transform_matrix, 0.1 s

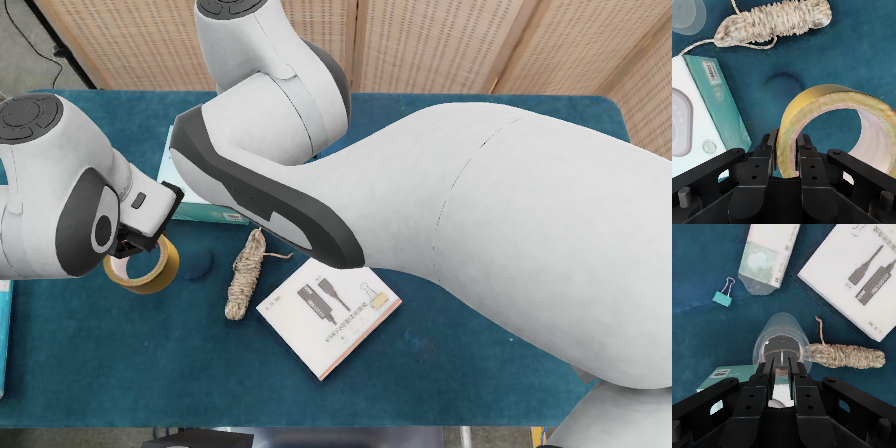R 502 130 215, 0 0 -100, -100 3 0, 13. L 393 319 160, 0 0 -100, -95 30 0, 14. Camera 177 11 835, 36 2 -93, 10 -100 2
right matrix: -0.027 -1.000 -0.003 0.502 -1.000 0.027 -0.001 0.130 0.002 0.003 -1.000 0.215; gripper: 0.013
left matrix: -0.301 -0.954 0.004 0.393 -0.954 0.301 0.003 0.319 -0.004 -0.003 -1.000 0.160; gripper: 0.014

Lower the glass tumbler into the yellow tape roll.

right matrix: -0.023 -1.000 -0.006 0.501 -1.000 0.023 -0.001 0.129 0.001 0.005 -1.000 0.217
left matrix: -0.300 -0.954 0.005 0.392 -0.954 0.300 0.002 0.319 -0.004 -0.004 -1.000 0.160; gripper: 0.000
